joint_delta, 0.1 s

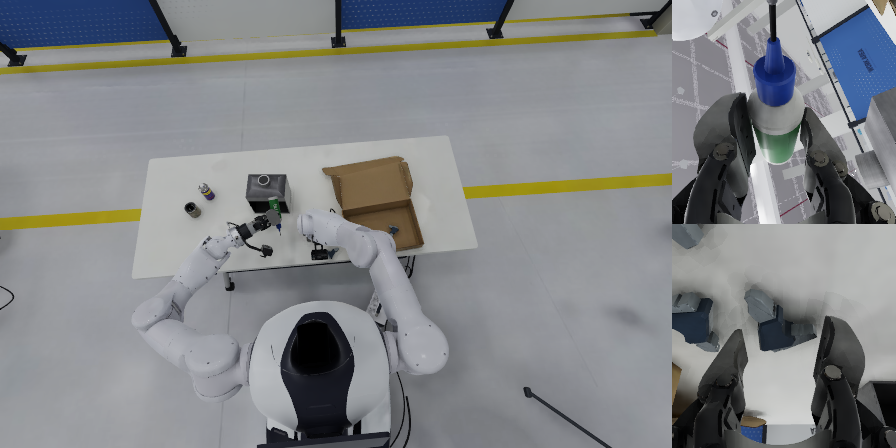R joints 3 -104 -57 -48 -101 -36 -26, 491 9 19, 17 -1 -99, 2 100 -1, 55. L joints 37 -37 -16 -77 146 42 18, 508 145 230, 45 -89 0, 48 24 -85, 36. Camera 2 -45 1335, 38 -3 -93, -8 -100 -1

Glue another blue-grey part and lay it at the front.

R542524524443529479529519 L500500500500500500500487
